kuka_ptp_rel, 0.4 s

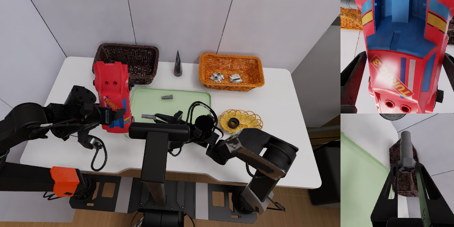R joints 54 102 -26 -73 13 -66, 224 35 163, 38 92 -7, 43 -11 90, 20. L joints -55 70 -77 50 25 145, 207 181 243, 68 -29 -67, 22 96 -18, 90. Camera -109 -34 799, 49 3 -87, 8 -100 1

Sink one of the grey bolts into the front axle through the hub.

R: PTP_REL {A1 -0.65, A2 -0.01, A3 -0.63, A4 -0.05, A5 6.62, A6 -8.16}
R: GRIP(4.0)
L: GRIP(49.9)
